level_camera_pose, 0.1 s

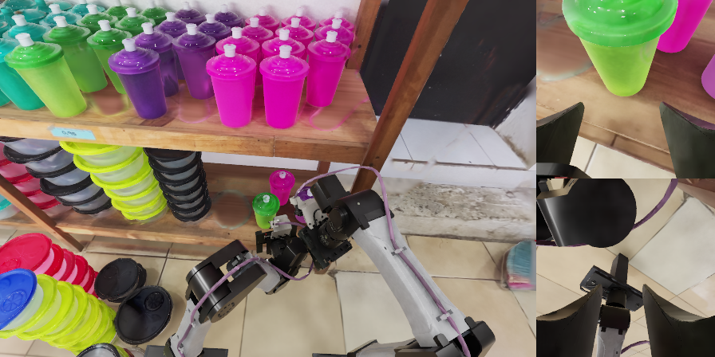R 162 623 264, -16 98 13, 83 6 56, 45. L 34 795 442, -27 19 94, 96 2 27, 87. Camera 849, 2 75 66, 100 -3 0
R541656316484598513583506556045 L508699361473519594596502527087

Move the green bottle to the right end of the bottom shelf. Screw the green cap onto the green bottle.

done
